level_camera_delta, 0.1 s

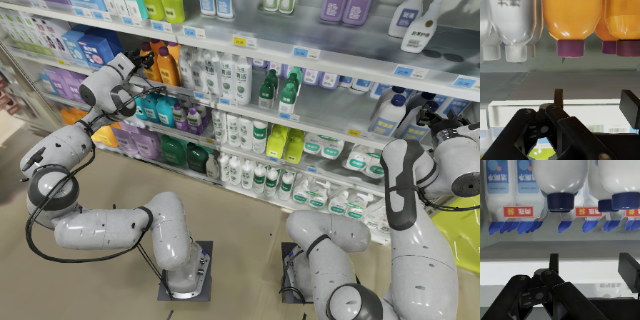R 616 564 609, 34 21 92, -94 0 34, 65. L -398 582 989, 30 12 94, -95 -1 31, 64. Camera 1140, -1 80 60, 100 1 0

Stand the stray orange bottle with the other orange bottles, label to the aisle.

R500500500500500500501 L499503498499500500501
